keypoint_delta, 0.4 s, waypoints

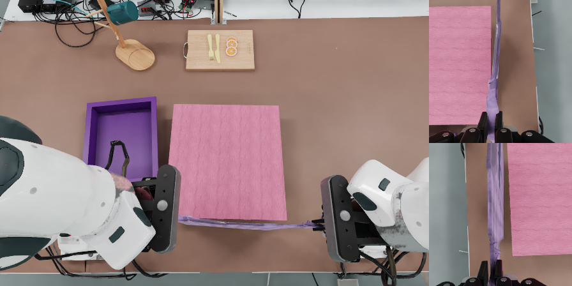R 213 562 26, -26 96 -1, 3 2 100, 12. L -109 545 42, 26 96 -2, -3 -2 -100, 11. Camera 1038, -1 94 35, 100 1 0

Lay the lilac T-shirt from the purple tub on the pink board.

R508557679497495492496498469 L507555679499496488499500465
